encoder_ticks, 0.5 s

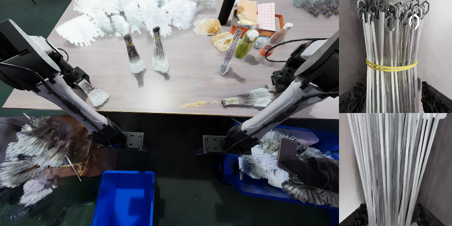R joints -38 119 81 -37 17 48, 312 -557 19, 0 -37 -93, -100 -2 1, 48. L joints 42 121 86 -52 -1 -14, 300 524 19, 4 6 -100, 82 -57 -1, 56. Camera -73 -1 560, 37 4 -93, 5 -100 -2
1613,3405,2971,1622,2237,2597,48,2524,3421,3030,1460,2032,1894,56

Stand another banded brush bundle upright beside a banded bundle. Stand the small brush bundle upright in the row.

1616,3359,3042,1495,2278,2440,5,2517,3350,3026,1454,2047,1914,15
